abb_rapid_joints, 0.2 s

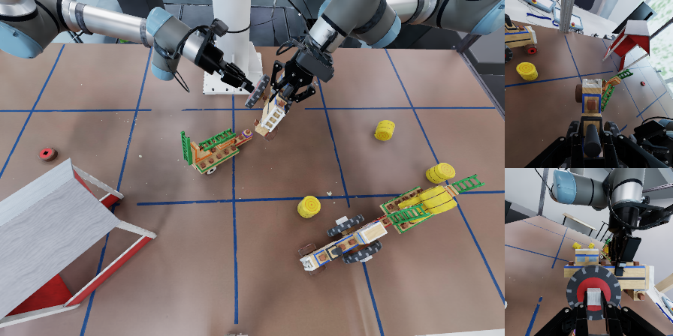R joints 9 -65 99 -16 76 -18, 294 52 212, 37 83 -41, 88 -16 45, 26. L joints -30 -106 -120 -119 -106 -62, 377 125 236, 22 -48 -85, -34 -85 40, 32. Camera 803 5 700, -42 7 -90, 6 100 5
T_ROB_R: MoveAbsJ [8.5,-64.9,99.3,-16.4,75.7,-17.6], vmax, fine, tool0;
T_ROB_R: g_MoveTo 26.4;
T_ROB_L: MoveAbsJ [-30.3,-106.5,-120.4,-118.6,-105.8,-62.1], vmax, fine, tool0;
T_ROB_L: g_MoveTo 32.4;

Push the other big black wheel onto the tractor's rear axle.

T_ROB_R: MoveAbsJ [8.6,-64.8,98.5,-15.1,75.8,-17.4], vmax, fine, tool0;
T_ROB_R: g_MoveTo 16.6;
T_ROB_L: g_MoveTo 22.4;
